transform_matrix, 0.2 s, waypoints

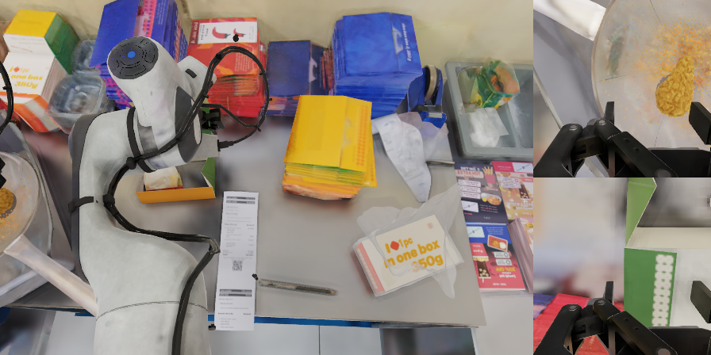R 561 170 79, 26 -6 -96, -10 99 -9, 76. L 390 551 150, -27 -3 -96, 5 100 -5, 73. Camera 152 3 753, 41 1 -91, 4 -100 1
right matrix: -0.961 -0.096 0.260 0.561 -0.115 0.992 -0.058 0.170 -0.252 -0.086 -0.964 0.079; gripper: 0.076
left matrix: -0.962 0.053 -0.268 0.390 0.063 0.998 -0.031 0.551 0.266 -0.047 -0.963 0.150; gripper: 0.073

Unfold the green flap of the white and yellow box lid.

right matrix: -0.959 -0.097 0.266 0.560 -0.116 0.991 -0.059 0.171 -0.258 -0.088 -0.962 0.080
left matrix: -0.928 0.183 -0.326 0.387 0.173 0.983 0.059 0.583 0.331 -0.002 -0.944 0.150; gripper: 0.077
